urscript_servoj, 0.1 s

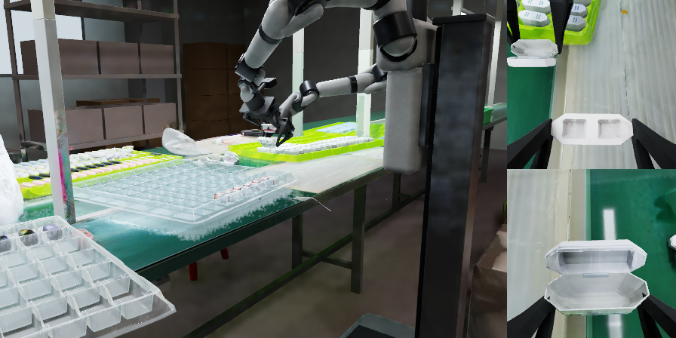R joints -39 37 -50 -98 14 23 -53, 468 11 74, 0 69 -73, 100 1 1, 62. L joints -71 68 -85 -103 41 -4 -50, 384 138 158, 1 -70 -71, -100 -2 0, 60. Camera -451 1287 304, 60 -77 -20, -79 -61 -1
servoj([-0.6785, 0.6396, -0.8809, -1.7022, 0.2459, 0.4015, -0.9199]) # right
rq_move(81) # right
servoj([-1.2459, 1.1890, -1.4848, -1.7904, 0.7150, -0.0708, -0.8657]) # left
rq_move(84) # left

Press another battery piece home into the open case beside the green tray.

servoj([-0.5435, 0.7245, -0.8220, -1.7468, 0.3433, 0.2053, -0.8900]) # right
rq_move(196) # right
servoj([-1.2744, 1.0465, -1.4296, -1.7823, 0.7642, 0.0669, -0.8237]) # left
rq_move(200) # left
